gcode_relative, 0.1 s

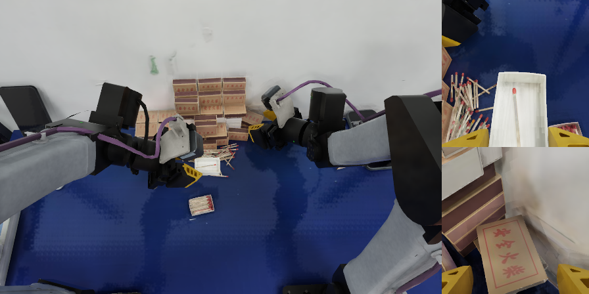R 399 -126 30, 59 62 -52, 72 -70 -1, 52. L 257 29 95, 4 -81 -58, -100 -6 2, 32. Camera 30 -2 604, 46 -4 -89, -4 -100 2

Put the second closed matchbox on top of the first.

T1 G91 G1 X0.0 Y0.0 Z0.0 A0.0 B0.0 C0.0 S45.2
T2 G91 G1 X0.0 Y0.0 Z0.0 A0.0 B0.0 C0.0 S26.1
